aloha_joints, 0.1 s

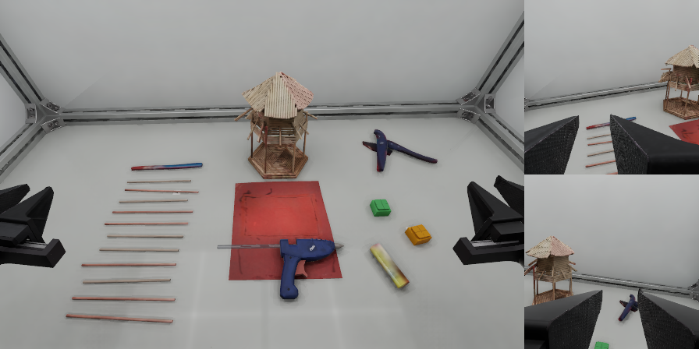R joints -1 8 5 -1 -3 -5, 243 -289 226, 100 4 -7, 4 -99 9, 34. L joints 0 13 12 -8 4 8, 246 287 229, 98 -5 -17, -7 -99 -12, 31. Camera 37 -3 475, 69 0 -72, -1 -100 -1
[0.007, 0.235, 0.203, -0.135, 0.063, 0.139, 0.35, -0.017, 0.132, 0.085, -0.019, -0.045, -0.082, 0.39]

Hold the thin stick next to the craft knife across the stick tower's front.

[0.032, 0.474, 0.453, -0.283, 0.085, 0.293, 0.28, -0.010, 0.291, 0.183, -0.038, -0.106, -0.220, 0.34]
